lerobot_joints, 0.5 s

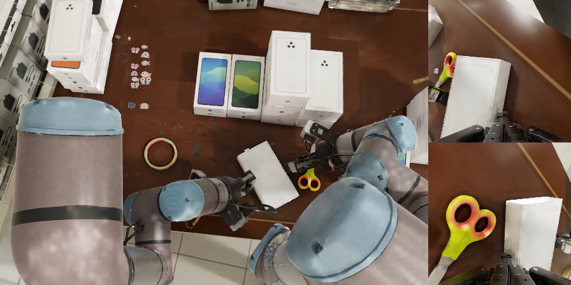R joints 57 -88 143 -116 -63 -70, 319 -182 26, -10 62 -78, -46 66 59, 0. L joints 10 -70 155 -208 -79 -118, 257 -84 20, 30 -48 -82, -58 59 -56, 0. Camera 63 -15 1015, 29 3 -96, 10 -99 0
{"right_j1.pos": 57.0, "right_j2.pos": -88.2, "right_j3.pos": 142.9, "right_j4.pos": -116.0, "right_j5.pos": -62.8, "right_j6.pos": -69.5, "right_grip.pos": 0, "left_j1.pos": 10.5, "left_j2.pos": -70.3, "left_j3.pos": 155.1, "left_j4.pos": -207.8, "left_j5.pos": -78.7, "left_j6.pos": -117.7, "left_grip.pos": 0}

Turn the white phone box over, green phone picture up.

{"right_j1.pos": 50.8, "right_j2.pos": -93.5, "right_j3.pos": 150.2, "right_j4.pos": -122.6, "right_j5.pos": -58.3, "right_j6.pos": -59.7, "right_grip.pos": 0, "left_j1.pos": 18.4, "left_j2.pos": -68.7, "left_j3.pos": 152.7, "left_j4.pos": -209.2, "left_j5.pos": -84.8, "left_j6.pos": -93.3, "left_grip.pos": 0}
